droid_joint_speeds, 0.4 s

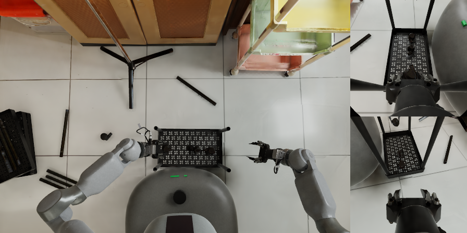R joints -67 26 7 83 8 4 -54, 314 -354 139, 11 52 -85, 98 -21 0, 65. L joints 39 -43 31 -95 -3 24 45, 321 75 125, 1 -50 -87, -100 -1 0, 42. Camera 350 -3 1492, 10 2 -99, 0 -100 -2

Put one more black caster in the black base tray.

[0.00, 0.00, 0.00, 0.00, 0.00, 0.00, 0.00, 0.32, -0.02, -0.47, 0.13, 0.40, 0.26, -0.10, 0.00, 1.00]
